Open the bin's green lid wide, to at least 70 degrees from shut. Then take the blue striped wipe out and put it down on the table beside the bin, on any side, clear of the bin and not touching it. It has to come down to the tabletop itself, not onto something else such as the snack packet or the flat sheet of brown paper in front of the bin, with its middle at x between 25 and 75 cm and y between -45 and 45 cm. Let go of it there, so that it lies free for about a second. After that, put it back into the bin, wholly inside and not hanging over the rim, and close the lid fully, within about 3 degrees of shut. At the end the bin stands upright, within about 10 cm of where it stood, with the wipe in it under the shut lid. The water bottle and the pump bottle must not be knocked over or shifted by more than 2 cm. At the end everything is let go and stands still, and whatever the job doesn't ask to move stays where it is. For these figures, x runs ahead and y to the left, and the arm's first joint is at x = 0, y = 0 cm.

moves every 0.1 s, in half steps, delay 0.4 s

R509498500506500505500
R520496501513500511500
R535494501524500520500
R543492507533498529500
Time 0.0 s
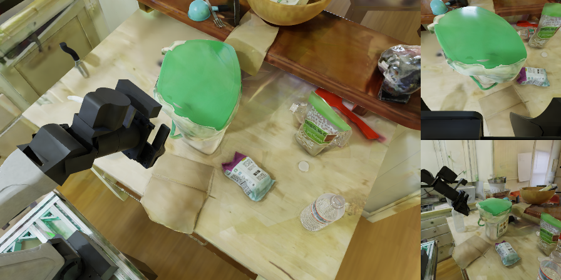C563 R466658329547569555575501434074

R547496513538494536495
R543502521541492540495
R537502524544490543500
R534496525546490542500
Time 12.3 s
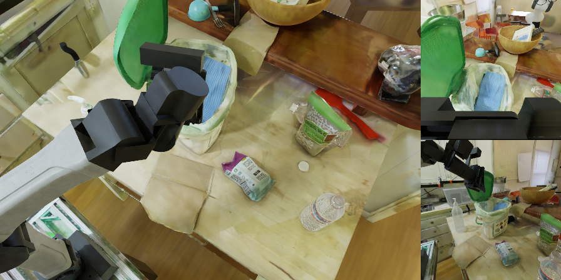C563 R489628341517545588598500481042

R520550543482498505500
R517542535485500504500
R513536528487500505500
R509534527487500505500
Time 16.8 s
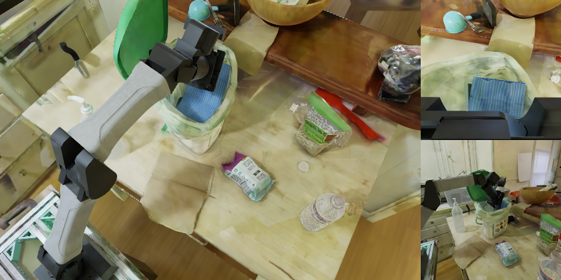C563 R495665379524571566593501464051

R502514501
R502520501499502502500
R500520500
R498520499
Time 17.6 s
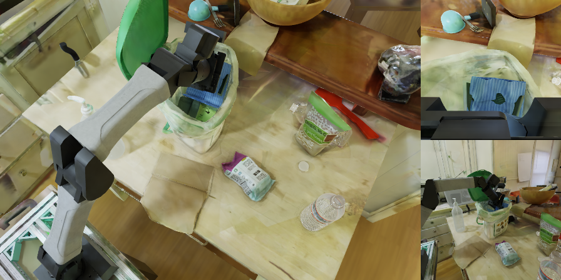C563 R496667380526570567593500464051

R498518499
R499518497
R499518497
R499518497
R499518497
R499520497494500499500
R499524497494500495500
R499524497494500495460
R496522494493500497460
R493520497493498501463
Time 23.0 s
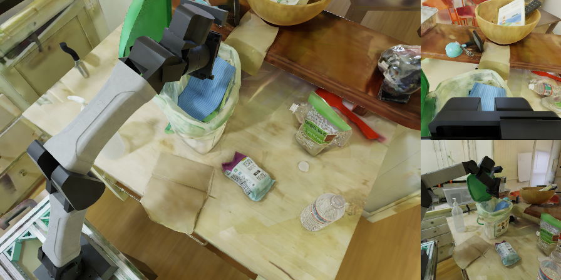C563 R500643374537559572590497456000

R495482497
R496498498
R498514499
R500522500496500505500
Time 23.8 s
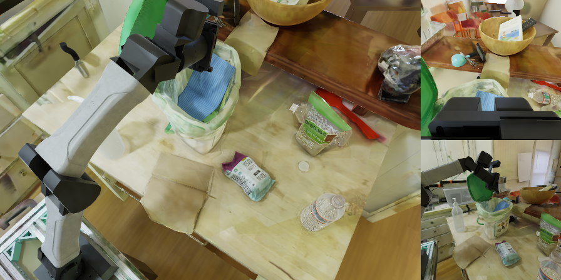C563 R499636375538551577590497457000

R497518488493496505540
R491520478490490506540
R483524465487482509540
R483522456485478508532
R482520454485478508514
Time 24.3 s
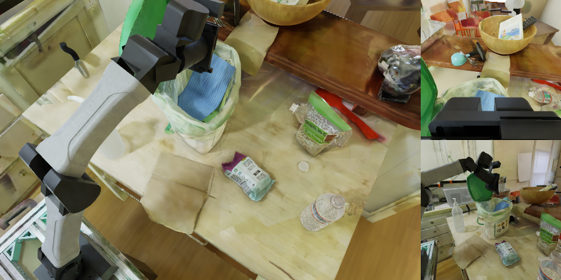C563 R499637375538552577590497457004

R482512463488480506507
R482504469492480503500
R483496474493482501500
R485494475494484499500
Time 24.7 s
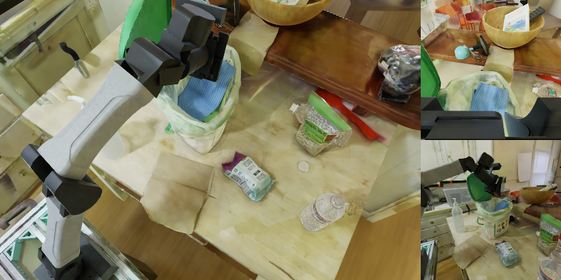C563 R497640371531557576593501462059

R489492477496486498500
R491502478494486499500
R492502476493486501500
R493500481496488500500
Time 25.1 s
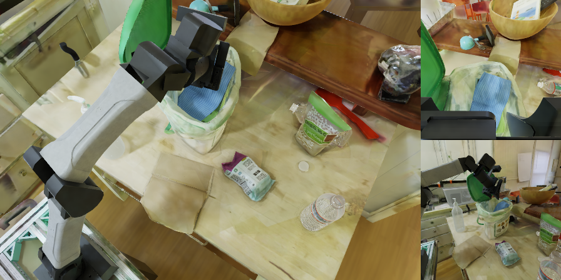C563 R495643367523562575595503468061

R499498488498492499500
R501508494496494498500
R502508496
R502508496
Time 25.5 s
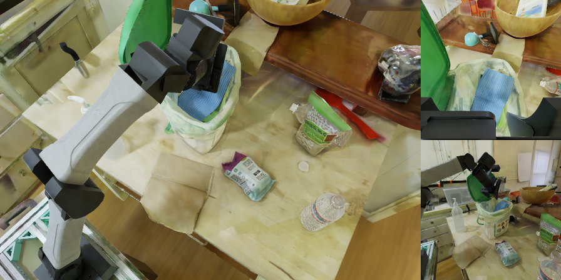C563 R493642364518563575596503474061

R502508496
R504506497
R503504499
R504504500
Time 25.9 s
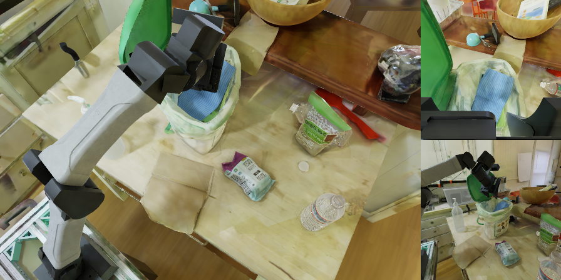C563 R493641363517563576597503475061

R504502500
R504504502
R504504502
hold
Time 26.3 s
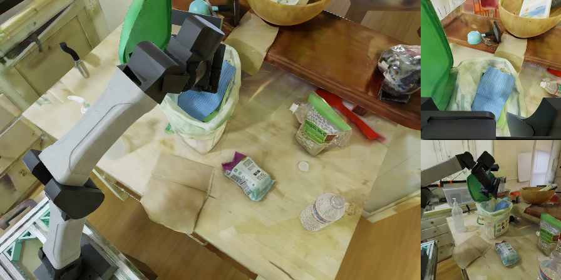C563 R493641363516564575597502477061

hold
hold
hold
R507514519500508500500
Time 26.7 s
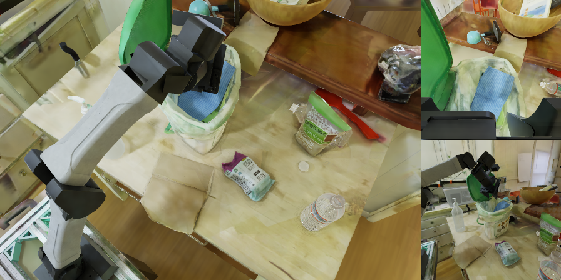C563 R493642363516564575597502477061

R512528535500516500500
R522546557500526500500
R528562571498532499500
R529564578500536500500
R534564578501540498500
R537560571501542498500
R536548559502538496500
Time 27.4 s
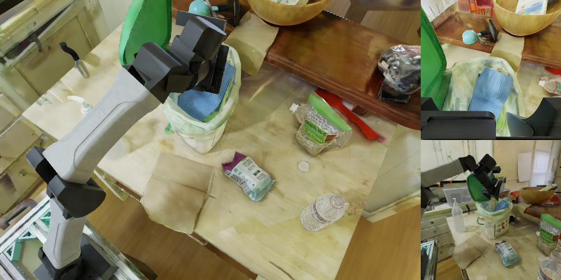C563 R495644364519564574596502473061

R529540545502532496500
R524524534502524496500
R519502525505518494500
R515504520504514495500
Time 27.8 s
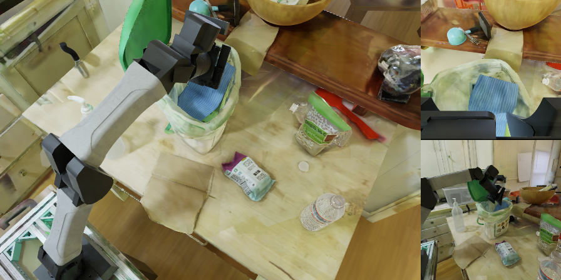C563 R497657377528567568591502460061

R508510515501510498500
R506516516500508500500
R504518515500506500500
R501518512498506499500
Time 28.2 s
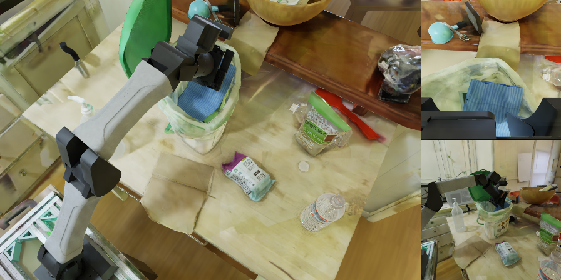C563 R500664381534569564588502452061

R499516511498506499500
R499522511497506501500
R499528511496506500500
R499528511497506501500
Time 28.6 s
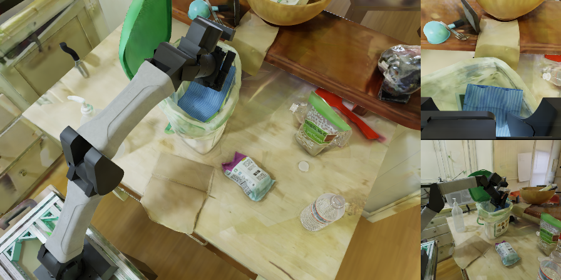C563 R501665382534569563587502451061

R500524509497506501500
R500522509497506501500
R500522509497506501500
R500522509497506501500
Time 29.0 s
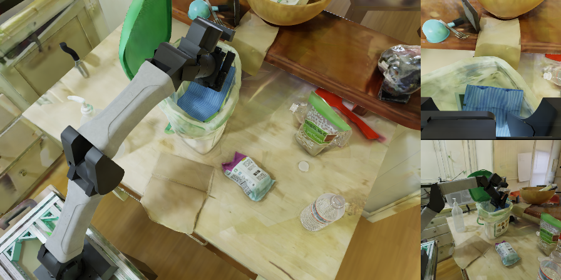C563 R501666382534570563587502451061

R500520509497506501500
R501518507
R501516507
R500514504
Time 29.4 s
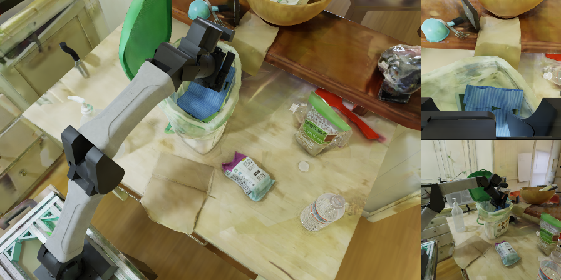C563 R501667382534570563587501451061

R500514504
R497514501
R497512501
R496514498
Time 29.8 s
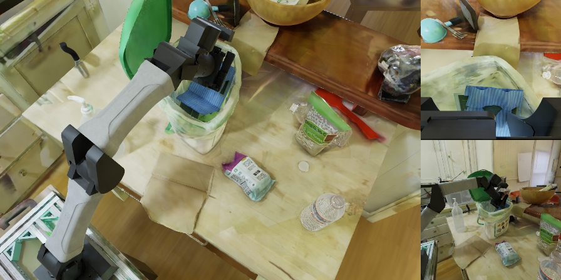C563 R501667383536570562586500449061

R496512498
R496512498
R496514498
R496516498496500500500
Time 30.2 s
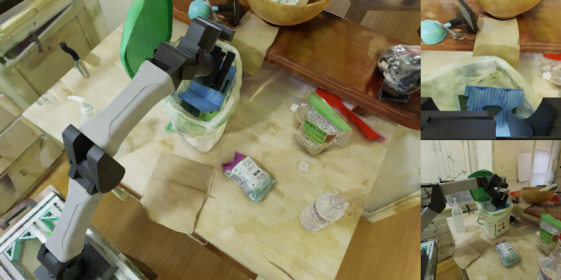C563 R502668383537569562586501448061

R495520497495500497500
R495520496494500499460
R493520492493498501460
R492524485489498504460
R489532481487498505471
R486536478485498508481
R486538478485498508481
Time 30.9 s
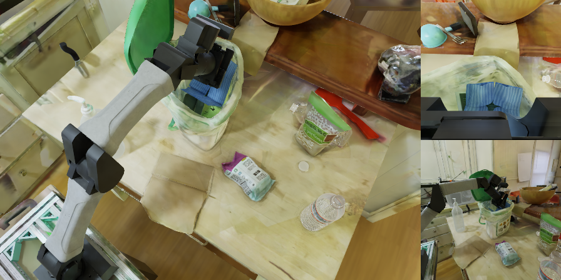C563 R502666385539567564586500448040

R487536476485498508481
R487538476483496507490
R484536477483496507490
R484536477483496507490
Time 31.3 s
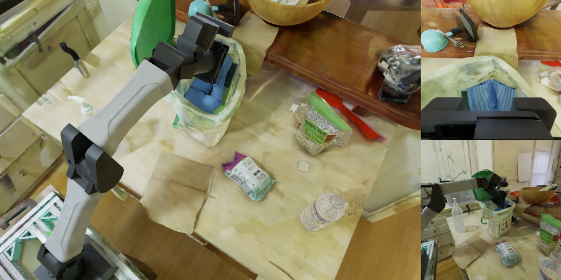C563 R503665386540565565585500447020

R484538477483496507490
R485538475485496508490
R485538475485496508490
R484538477483496507490
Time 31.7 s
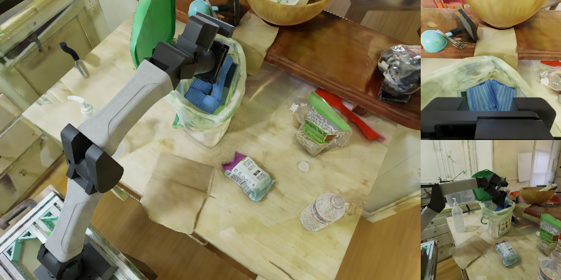C563 R503665386540565565585500447019

R483538474483496507490
R483538474483496507490
R483538474483496507490
R483538474483496507490
R483538474482496509490
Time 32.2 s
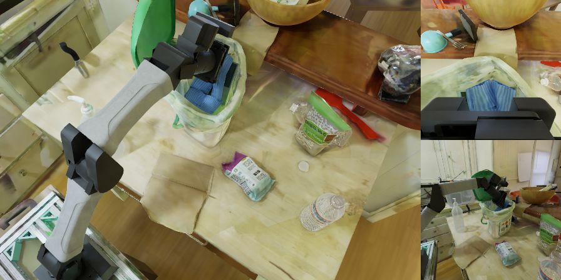C563 R503665387541564565585500447019

R486518473488496507490
R488500474493496505490
R492482476498494504490
R493464477503494499490
R495444478508494497490
R493426481512492494490
R496408480517492493490
R498388481523492489490
R500348478533494482490
R501354479531496482490
R501326479538496476490
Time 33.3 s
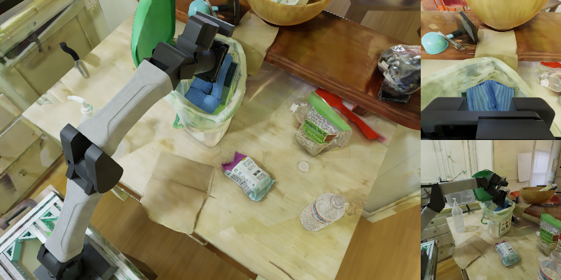C563 R503665387540564566585500448018

R499346479532496480490
R497322479538498476490
R494344480533498478490
R494312475542498473490
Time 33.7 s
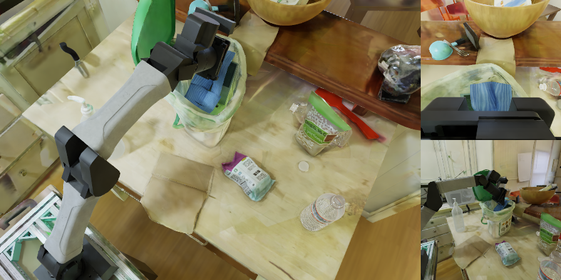C563 R504658386541559570586502449018

R492330474536496475490
R491352472530496479490
R490334469535498477490
R490358471529498481490
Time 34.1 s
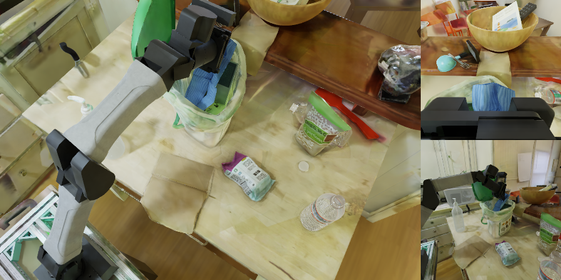C563 R505648386544550574585502448018

R487324467538498476490
R485336466535496477490
R483346465530496479490
R481362465525496481490
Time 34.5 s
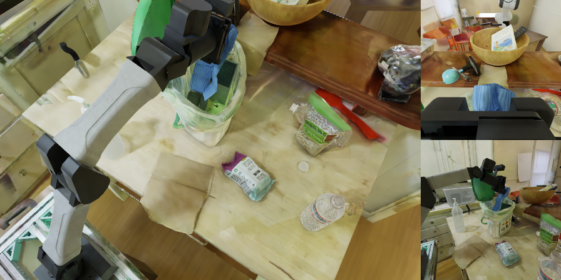C563 R506638386547540579585502448018

R487348449531500477490
R486354451528500478490
R485360453527500480490
R487338443534502474490
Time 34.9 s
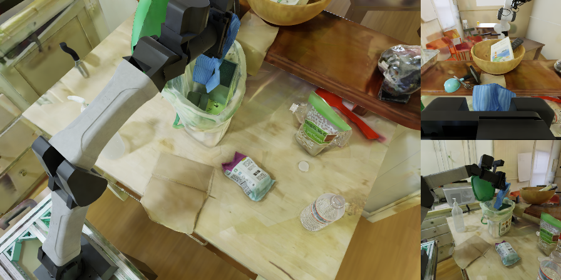C563 R507631387549533581585503447018

R485358448528500478490
R492370423521514484490
R501378401514528489490
R496392407511526490490
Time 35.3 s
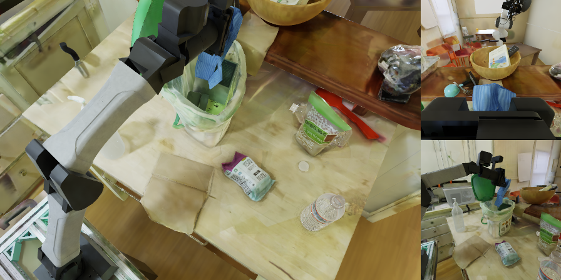C563 R508626385551527582584503446018

R499408391505532494490
R502426379502536496490
R503440382500534500490
R507448375499538502490
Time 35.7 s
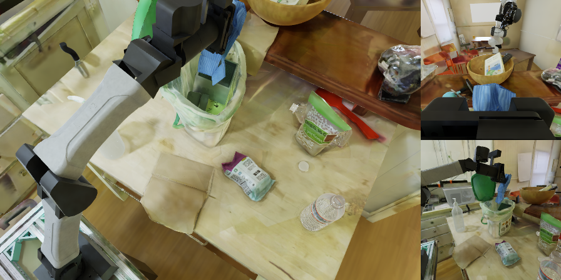C563 R510619381555521581582504443018

R507448370498540504490
R501450378496536503490
R500448374497538501490
R499446369497540501490
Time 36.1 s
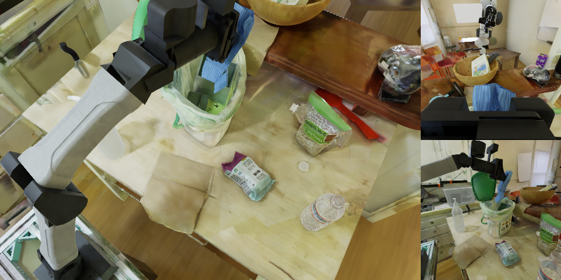C563 R514615370568522570571504430018

R494442378498536499490
R495446371497538501490
R496450369497540501490
R491446380500536500490
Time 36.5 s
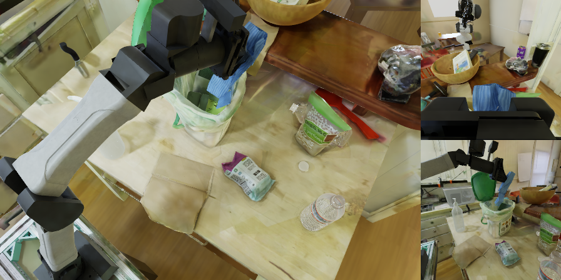C563 R519617358578528556557504418018

R491444376500538500490
R490444373499540497490
R485440387500536496490
R486450385503536499490
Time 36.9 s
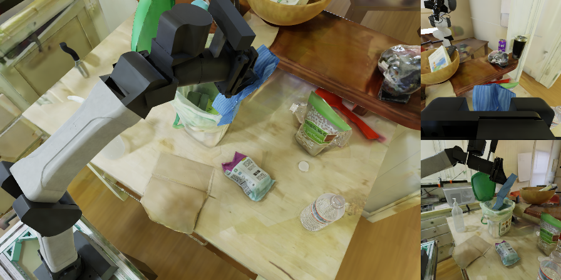C563 R523620346585534539541502409018

R487458383503536504490
R486458391505532503490
R488468390505534507490
R489486397506532512490
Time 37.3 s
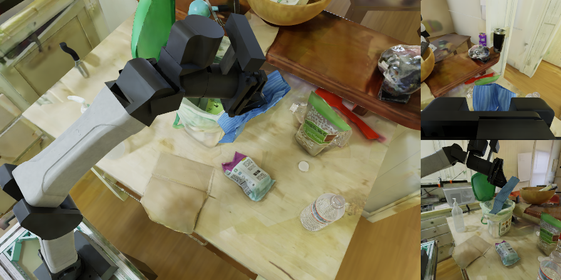C563 R527623334589540522524499403018

R489492408506530512490
R492514410504530515490
R494534415504530520490
R493534421504528520490
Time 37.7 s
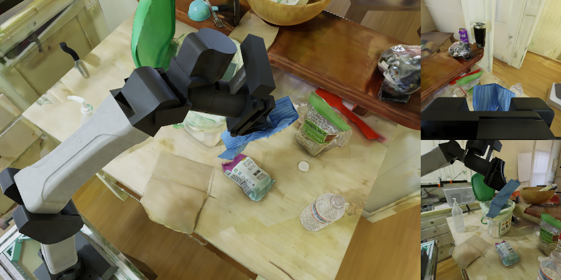C563 R530624321589544507508501400018

R494538420503530521490
R492540419503530521490
R492532423505528518490
R491528421506530516490
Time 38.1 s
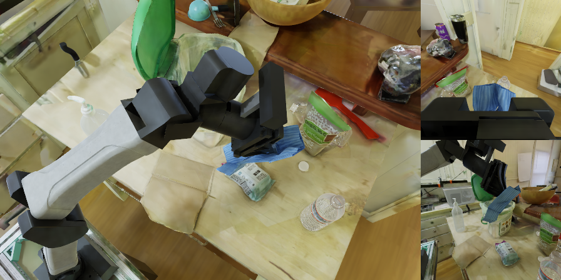C563 R532630310585552495492503400018

R492522425506528516490
R490522433504526515490
R488512446503520512490
R485500453503516508490
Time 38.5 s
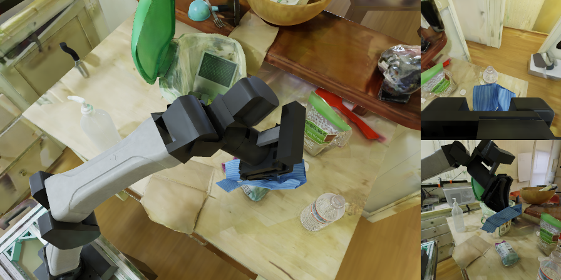C563 R535641301577562483477502403018

R484486459503514504490
R486480460504512502490
R489478464504512502490
R488478465502510501490
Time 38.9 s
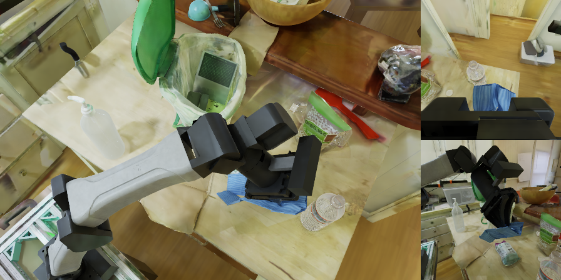C563 R536650293568569475466500406018

R487478467502508501490
R484478468502508501490
R486480469502508501490
R487478472502506501490
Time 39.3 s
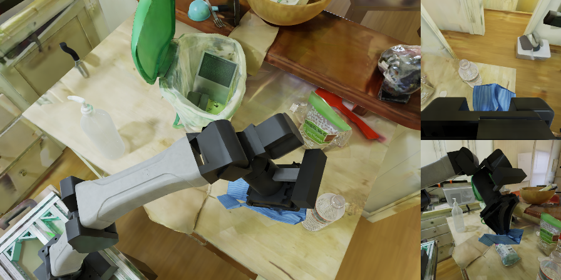C563 R537653289563572472460499408018

R487472476
R485464480
R486462482
R486462482
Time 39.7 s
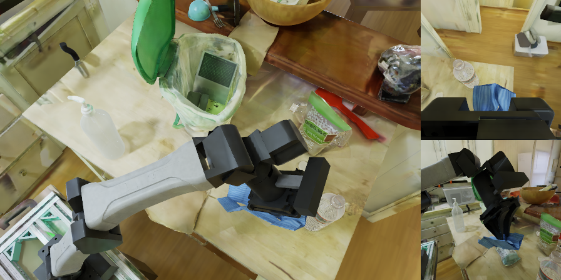C563 R537655288561573470457499410018

R486462482
R487464485
R489468490
R488470497
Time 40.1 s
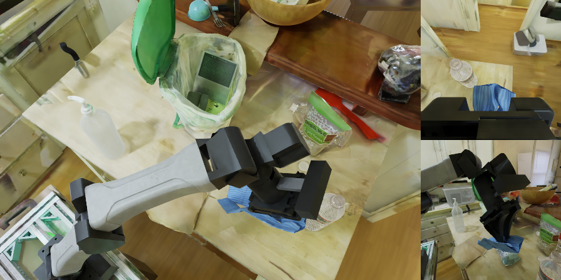C563 R537656287559574469456498410018

R491474500
R493476501
R495484502
R498494504
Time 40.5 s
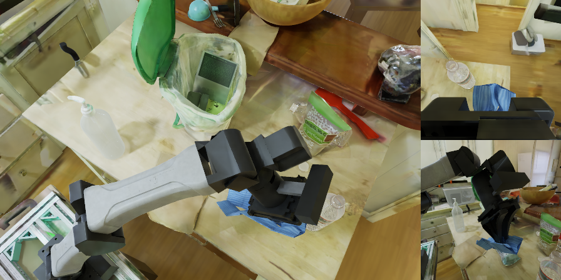C563 R536655284559574468455498411018

hold
R503506504
R503508504
R503506504
